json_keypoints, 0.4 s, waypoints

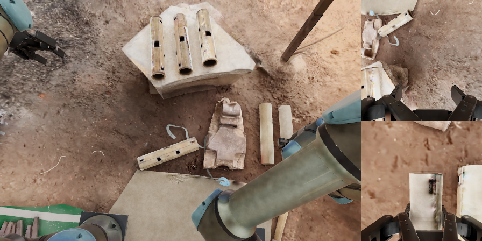R 400 -475 -153, 1 0 -100, 0 100 0, 51. L 569 443 172, 3 -42 -91, -8 91 -42, 87. Camera 161 -45 796, 33 5 -94, 8 -100 -2
{"right": {"points": [399.4, -475.4, -33.2, 400.1, -511.0, -153.2, 400.0, -439.9, -153.2]}, "left": {"points": [565.3, 492.4, 280.7, 565.0, 491.2, 149.2, 573.6, 393.9, 193.9]}}

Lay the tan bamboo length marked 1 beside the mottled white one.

{"right": {"points": [399.6, -475.6, -35.1, 400.3, -521.0, -155.1, 400.1, -430.3, -155.1]}, "left": {"points": [565.4, 492.3, 280.3, 564.9, 491.0, 148.8, 573.4, 393.6, 193.8]}}
